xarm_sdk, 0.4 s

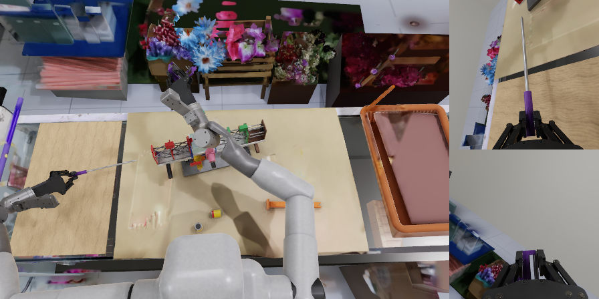R 668 113 339, 89 43 17, 28 -80 53, 20. L 410 500 96, 60 -68 -43, -68 -15 -72, 11. Camera 41 -40 1125, 40 -1 -92, -3 -100 -1
right.set_servo_cartesian([668.4, 113.2, 338.7, 72.7, -56.2, 130.1])
right.set_gripper_position(234)
left.set_servo_cartesian([409.6, 499.6, 95.8, -121.1, -33.4, -120.3])
left.set_gripper_position(135)

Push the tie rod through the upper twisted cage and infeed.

right.set_servo_cartesian([586.6, 213.2, 388.0, 65.9, -42.9, 146.3])
right.set_gripper_position(0)
left.set_servo_cartesian([409.7, 499.5, 95.7, -121.1, -33.3, -120.3])
left.set_gripper_position(0)
